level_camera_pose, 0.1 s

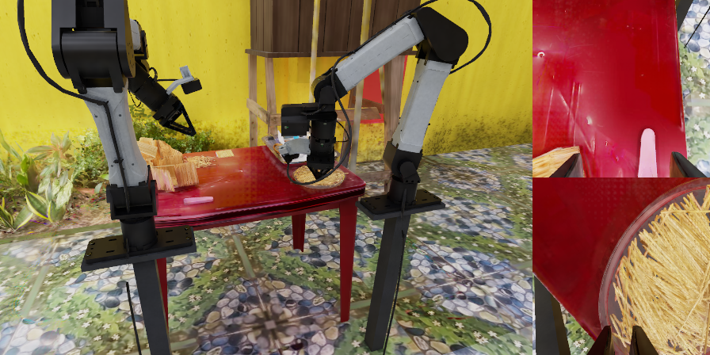R 141 342 802, 5 92 38, 13 -38 91, 11. L -187 210 774, 63 75 21, 33 -2 -94, 44. Camera 395, 0 40 92, 100 0 0
R535586451505592538513462591011 L453552444563575521533498406044

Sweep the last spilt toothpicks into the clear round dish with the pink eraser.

R536577453499594534518467593026 L454550443564574522533499406045
